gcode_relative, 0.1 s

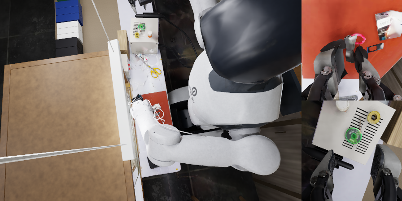R 259 -588 298, -9 38 -92, 97 23 0, 57. L 298 -21 35, -16 -6 -98, -93 -32 17, 12. Camera 318 149 1094, -4 -24 -97, -99 16 0

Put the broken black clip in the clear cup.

T1 G91 G1 X0.0 Y0.0 Z0.0 A0.0 B0.0 C0.0 S56.3
T2 G91 G1 X0.9 Y-0.3 Z2.1 A0.0 B0.0 C0.0 S0.0
